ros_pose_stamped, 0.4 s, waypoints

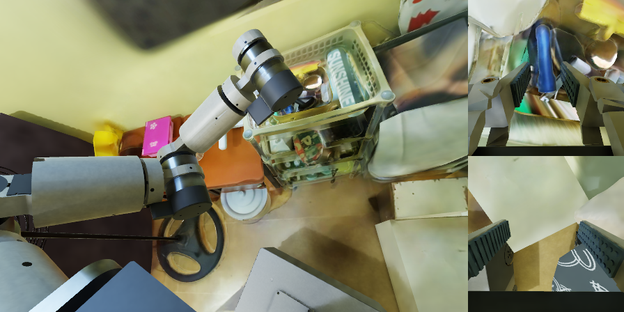R 363 -448 -188, 22 -3 -98, -1 -100 3, 76. L 697 255 78, 30 10 -95, 73 -67 16, 36. Base. Head 34 74. Camera 375 30 636, 18 45 -87, 42 -84 -35
right_pose: {position: {x: 0.3631, y: -0.4484, z: -0.1880}, orientation: {x: 0.994, y: -0.005, z: 0.111, w: 0.016}}
right_gripper: {position: 0.0756}
left_pose: {position: {x: 0.6974, y: 0.2553, z: 0.0775}, orientation: {x: 0.899, y: 0.408, z: 0.158, w: 0.015}}
left_gripper: {position: 0.0358}
base: {forward: 0.0000, left: 0.0000, turn_left: 0.000}
head: {pan: 0.597, tilt: 1.287}

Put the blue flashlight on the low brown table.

right_pose: {position: {x: 0.3629, y: -0.4484, z: -0.1880}, orientation: {x: 0.994, y: -0.005, z: 0.111, w: 0.016}}
left_pose: {position: {x: 0.7028, y: 0.2581, z: 0.0570}, orientation: {x: 0.900, y: 0.407, z: 0.157, w: 0.014}}
left_gripper: {position: 0.0355}
head: {pan: 0.595, tilt: 1.287}
